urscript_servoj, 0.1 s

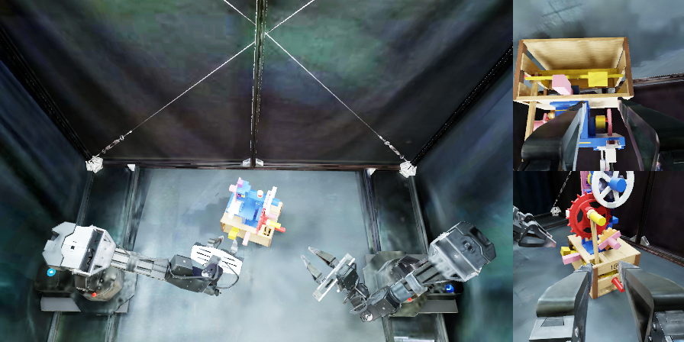R joints 34 -8 64 81 -83 -34, 48 -160 196, 70 72 -3, 72 -69 3, 25. L joints -7 7 27 53 59 69, 105 76 122, 66 -22 -71, 30 95 -2, 32. Camera -214 21 1231, 45 -3 -89, 0 -100 3
servoj([0.5924, -0.1315, 1.1158, 1.4192, -1.4560, -0.5964]) # right
rq_move(148) # right
servoj([-0.1289, 0.1285, 0.4736, 0.9334, 1.0332, 1.2064]) # left
rq_move(118) # left

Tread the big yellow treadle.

rq_move(144) # right
servoj([-0.1333, 0.1316, 0.4724, 0.9335, 1.0310, 1.2084]) # left
rq_move(121) # left
